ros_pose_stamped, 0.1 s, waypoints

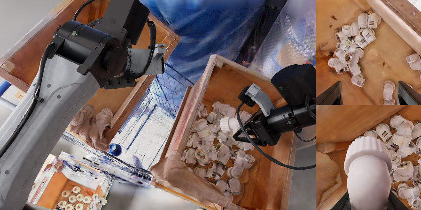R 230 -42 157, -2 57 -82, 62 -63 -46, 32. L 376 262 252, 53 7 -85, -84 -9 -53, 58. Camera 62 178 704, 42 -1 -91, -1 -100 1
right_pose: {position: {x: 0.2302, y: -0.0425, z: 0.1573}, orientation: {x: -0.899, y: -0.319, z: -0.089, w: 0.288}}
right_gripper: {position: 0.0319}
left_pose: {position: {x: 0.3762, y: 0.2619, z: 0.2523}, orientation: {x: -0.716, y: 0.641, z: -0.182, w: 0.208}}
left_gripper: {position: 0.0584}

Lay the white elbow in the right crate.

right_pose: {position: {x: 0.2146, y: -0.0517, z: 0.1145}, orientation: {x: -0.919, y: -0.291, z: -0.049, w: 0.260}}
right_gripper: {position: 0.0211}
left_pose: {position: {x: 0.3838, y: 0.3064, z: 0.2162}, orientation: {x: -0.720, y: 0.657, z: -0.090, w: 0.203}}
left_gripper: {position: 0.0586}
